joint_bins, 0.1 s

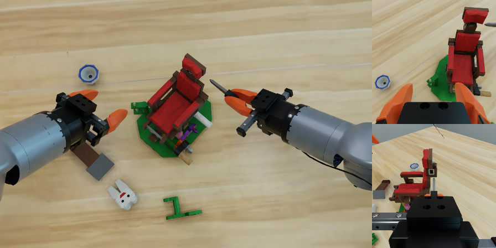R joints 38 92 -43 -18 5 -1, 354 -99 206, 61 61 -51, 69 -72 -3, 12. L joints -41 90 -67 20 3 -1, 347 119 236, 57 -45 -69, -63 -78 -1, 55. Camera 138 1 756, 30 -2 -95, -8 -100 0

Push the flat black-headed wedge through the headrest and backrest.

129 129 128 127 127 128 0 128 128 128 128 128 128 159
